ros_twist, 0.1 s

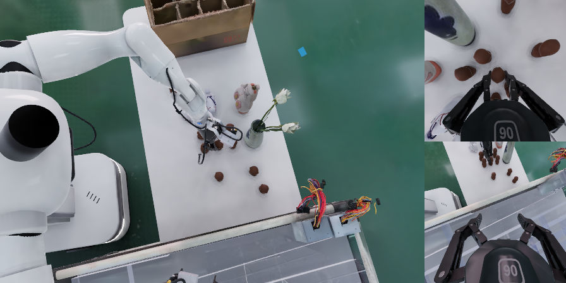R 342 -353 339, 27 44 -85, 94 -32 13, 95. L 476 91 35, 22 -17 -96, -61 -79 1, 36. Camera 404 -215 1333, 4 24 -97, 99 -15 0

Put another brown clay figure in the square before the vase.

right_twist: {linear: {x: 0.000, y: 0.000, z: 0.000}, angular: {x: 0.00, y: 0.00, z: 0.00}}
right_gripper: {position: 0.094}
left_twist: {linear: {x: -0.015, y: 0.001, z: -0.009}, angular: {x: -0.01, y: 0.03, z: 0.00}}
left_gripper: {position: 0.052}
